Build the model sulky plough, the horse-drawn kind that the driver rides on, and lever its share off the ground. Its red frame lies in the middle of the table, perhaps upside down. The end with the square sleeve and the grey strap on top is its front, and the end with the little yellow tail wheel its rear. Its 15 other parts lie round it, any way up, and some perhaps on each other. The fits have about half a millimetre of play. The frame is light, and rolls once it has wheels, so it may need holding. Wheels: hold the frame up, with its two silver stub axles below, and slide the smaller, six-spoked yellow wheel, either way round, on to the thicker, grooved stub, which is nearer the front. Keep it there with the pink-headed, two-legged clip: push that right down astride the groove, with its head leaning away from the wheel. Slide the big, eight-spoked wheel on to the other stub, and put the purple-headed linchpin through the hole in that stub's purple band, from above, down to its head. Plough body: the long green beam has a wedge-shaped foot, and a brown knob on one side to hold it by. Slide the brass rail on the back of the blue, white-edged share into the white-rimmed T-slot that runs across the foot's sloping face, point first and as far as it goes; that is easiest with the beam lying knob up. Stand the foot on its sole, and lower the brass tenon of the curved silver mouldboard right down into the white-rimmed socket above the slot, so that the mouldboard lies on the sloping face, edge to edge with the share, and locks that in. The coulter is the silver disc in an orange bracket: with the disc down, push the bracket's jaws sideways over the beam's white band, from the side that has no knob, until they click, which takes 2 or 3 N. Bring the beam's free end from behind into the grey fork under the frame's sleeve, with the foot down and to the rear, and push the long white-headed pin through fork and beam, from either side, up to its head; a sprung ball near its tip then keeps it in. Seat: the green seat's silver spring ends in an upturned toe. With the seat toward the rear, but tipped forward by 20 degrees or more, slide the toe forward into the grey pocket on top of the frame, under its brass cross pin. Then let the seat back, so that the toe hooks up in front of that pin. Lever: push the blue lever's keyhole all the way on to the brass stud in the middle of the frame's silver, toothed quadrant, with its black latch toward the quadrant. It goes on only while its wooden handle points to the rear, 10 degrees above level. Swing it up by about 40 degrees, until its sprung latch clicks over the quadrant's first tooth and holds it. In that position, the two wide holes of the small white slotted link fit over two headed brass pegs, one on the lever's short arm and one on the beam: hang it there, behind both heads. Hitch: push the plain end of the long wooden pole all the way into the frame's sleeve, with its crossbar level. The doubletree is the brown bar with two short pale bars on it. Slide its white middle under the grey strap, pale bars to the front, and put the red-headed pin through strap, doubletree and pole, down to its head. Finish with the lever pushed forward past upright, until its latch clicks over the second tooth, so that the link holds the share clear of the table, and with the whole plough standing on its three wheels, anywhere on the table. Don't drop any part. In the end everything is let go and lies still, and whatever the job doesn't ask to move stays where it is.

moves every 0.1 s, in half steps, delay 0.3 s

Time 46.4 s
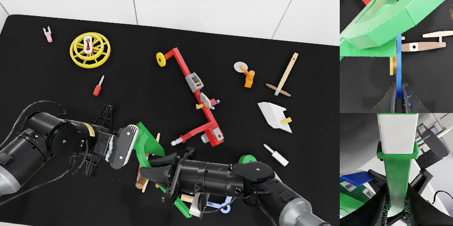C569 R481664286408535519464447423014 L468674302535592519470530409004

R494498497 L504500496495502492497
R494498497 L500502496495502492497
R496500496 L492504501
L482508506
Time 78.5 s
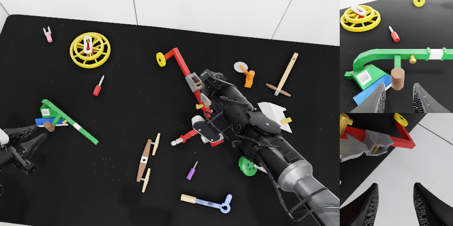C569 R519665338474555579436429529036 L419681312555550567578500437028

R569528469476540480500
R567526460474538480500
R564524454474538478500
R559522444472536479500
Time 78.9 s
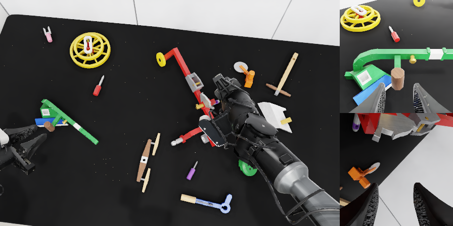C569 R531670335499566575439440551036 L419681312555550567578500437028

R558520438470536479500
R564524450468534479500
R571528465468534479500
R575538487468530483500
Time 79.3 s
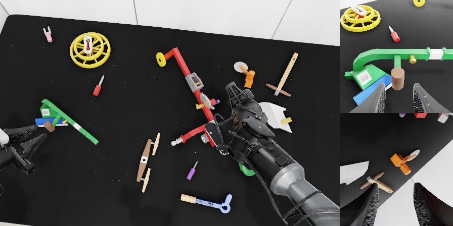C569 R541675327521575563446456572036 L419681312555550567578500437028

R579544503470526485500
R571542509473522486500
R547528508481514490500
R539524504483510494500
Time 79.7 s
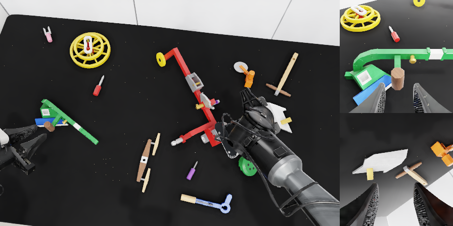C569 R550678322537580547456471585036 L419681312555550567578500437028

R534522501484510496500
R534522501484510496500
R532520501486508495500
R526518500487506495500
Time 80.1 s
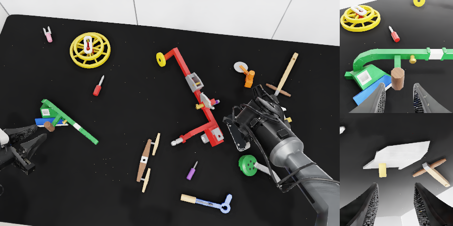C569 R559684323544583534463482591036 L419681312555550567578500437028

R522516500489506495500
R520514500489506495500
R520512500489506495500
R520512500489506495500
